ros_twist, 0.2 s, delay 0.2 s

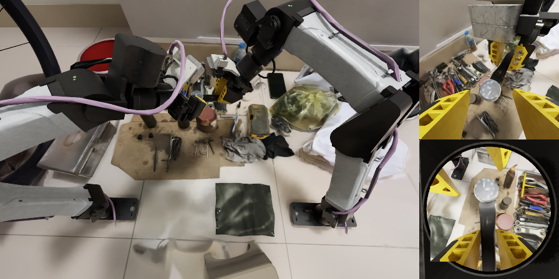R 305 -15 242, -18 64 -75, 97 25 -1, 26. L 273 63 278, 60 -54 -59, -71 -69 -9, 66. Camera -33 3 613, 46 2 -89, 3 -100 -1

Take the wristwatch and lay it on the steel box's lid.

right_twist: {linear: {x: 0.000, y: 0.000, z: 0.000}, angular: {x: 0.00, y: 0.00, z: 0.00}}
right_gripper: {position: 0.000}
left_twist: {linear: {x: 0.010, y: -0.008, z: -0.009}, angular: {x: 0.00, y: 0.00, z: 0.00}}
left_gripper: {position: 0.066}
